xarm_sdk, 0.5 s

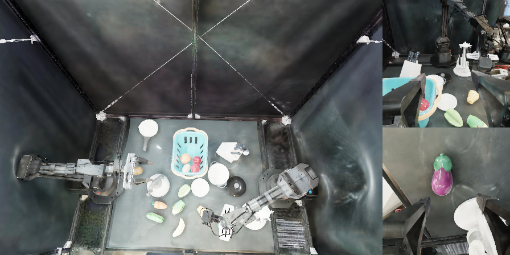R -187 -177 85, -4 -10 -99, 98 -20 -2, 63. L 8 175 303, 0 -100 2, -100 0 6, 63. Camera -213 -3 1241, 42 1 -91, 2 -100 0
right.set_servo_cartesian([-186.7, -177.1, 84.6, -179.1, 6.1, 78.4])
right.set_gripper_position(850)
left.set_servo_cartesian([8.4, 175.1, 302.5, 68.1, -86.3, 22.1])
left.set_gripper_position(850)

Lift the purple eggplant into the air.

right.set_servo_cartesian([-206.4, -185.2, 45.4, -180.2, 10.6, 73.8])
left.set_servo_cartesian([8.4, 175.1, 302.6, 67.9, -86.3, 22.3])
